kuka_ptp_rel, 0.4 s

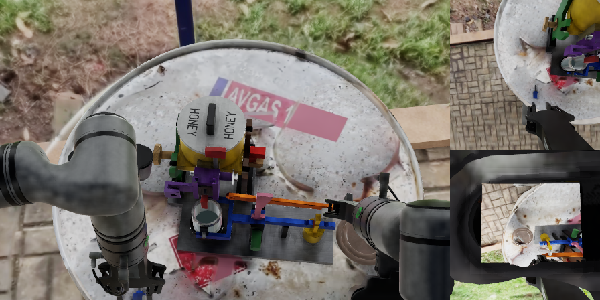R joints 62 79 -123 -128 -127 -103 94, 355 -135 116, 51 3 -86, 5 100 6, 9. L joints -65 -73 125 110 89 100 93, 230 166 81, -10 5 -99, 5 -100 -6, 34. Camera 12 29 846, 51 2 -86, 4 -100 0

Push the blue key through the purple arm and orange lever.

R: PTP_REL {A1 -0.11, A2 0.10, A3 -0.18, A4 -0.37, A5 -0.30, A6 0.15, A7 0.11}
R: GRIP(0.0)
L: GRIP(35.5)
